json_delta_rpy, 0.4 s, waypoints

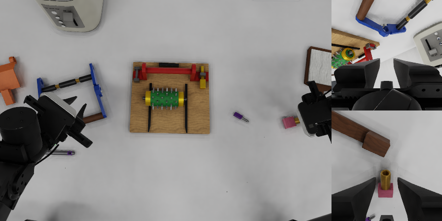R 322 -389 28, -4 12 -99, -97 -26 0, 38. L 326 219 134, 73 -30 -61, 56 78 28, 25. Camera 160 5 759, 24 0 -97, 2 -100 0

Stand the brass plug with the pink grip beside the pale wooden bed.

{"right": {"position": {"x": 0.7, "y": 1.2, "z": -9.7}, "rotation": {"roll": -0.1, "pitch": -0.2, "yaw": -0.5}}, "left": {"position": {"x": 0.1, "y": -0.1, "z": 0.2}, "grip": 0.29}}
